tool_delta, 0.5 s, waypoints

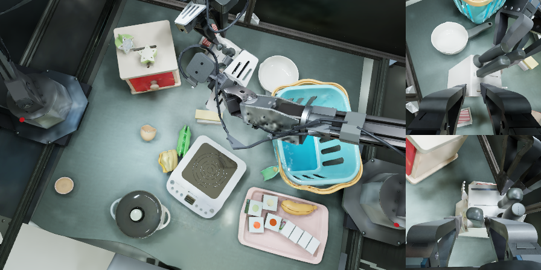R 50 604 316, -22 64 73, 54 -55 64, 29. L 45 582 391, 46 81 -37, -66 4 -75, 20. Camera 719, 1 97 23, 100 -1 0

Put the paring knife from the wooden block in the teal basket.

R503502500500501500471 L494503505498499499499
